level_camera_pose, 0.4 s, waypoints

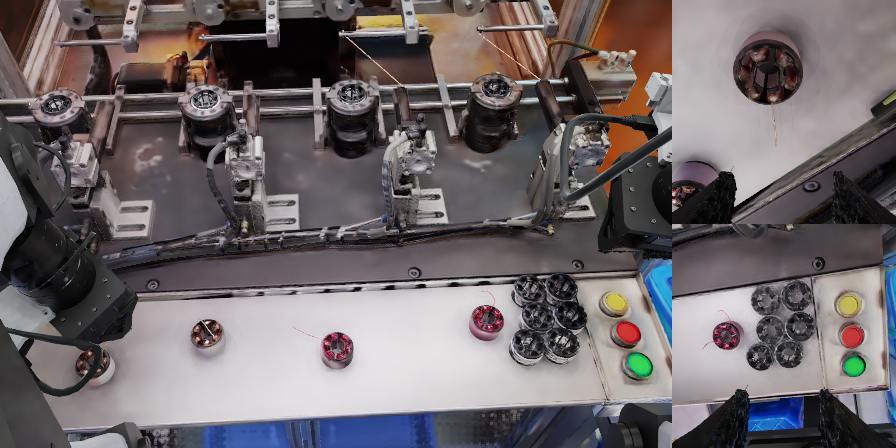R 255 441 308, -8 97 24, 99 11 -11, 36. L -234 554 298, 8 99 15, -75 -4 66, 49. Camera 622, 0 80 60, 100 0 0
R564610327492597524599511489036 L441639325508599515425496566049

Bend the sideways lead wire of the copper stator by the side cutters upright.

R564610327491597524599511489037 L442644323508599514422498563048
